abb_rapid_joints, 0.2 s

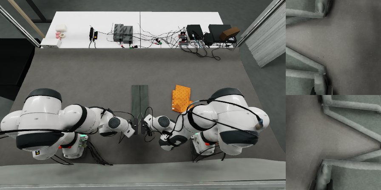R joints 74 19 10 -153 20 185 -25, 60 -62 19, 0 24 -97, 100 0 0, 14. L joints -77 18 -5 -154 -3 186 11, 63 68 17, 0 -24 -97, -100 -1 0, 14. Camera -63 -5 1060, 39 -2 -92, -2 -100 2
T_ROB_R: MoveAbsJ [74.5,19.2,9.9,-152.7,19.9,185.3,-25.2], vmax, fine, tool0;
T_ROB_R: g_MoveTo 14.2;
T_ROB_L: MoveAbsJ [-77.1,18.4,-4.6,-154.1,-2.7,186.2,10.8], vmax, fine, tool0;
T_ROB_L: g_MoveTo 13.6;

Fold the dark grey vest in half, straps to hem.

T_ROB_R: MoveAbsJ [75.3,16.1,8.9,-153.3,20.0,182.9,-25.1], vmax, fine, tool0;
T_ROB_R: g_MoveTo 0.1;
T_ROB_L: MoveAbsJ [-75.0,15.3,-6.3,-154.8,-2.6,183.8,11.1], vmax, fine, tool0;
T_ROB_L: g_MoveTo 0.0;
